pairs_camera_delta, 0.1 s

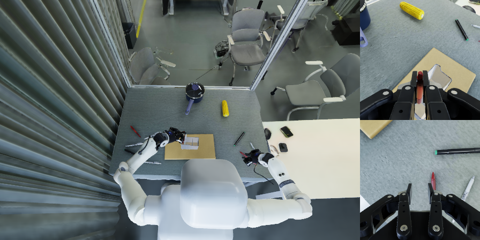R 455 254 1181, -26 12 96, 71 -65 28, 33. L 24 87 1116, 66 -11 74, 62 64 -46, 9. Camera 1259, -2 -47 -88

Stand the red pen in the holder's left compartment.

R: position x=+28 y=+3 z=+12 rotation rx=-3.6 ry=+3.7 rz=-1.9 grip=+1 | L: position x=+1 y=+15 z=+25 rotation rx=-0.4 ry=-0.1 rz=+0.0 grip=-9
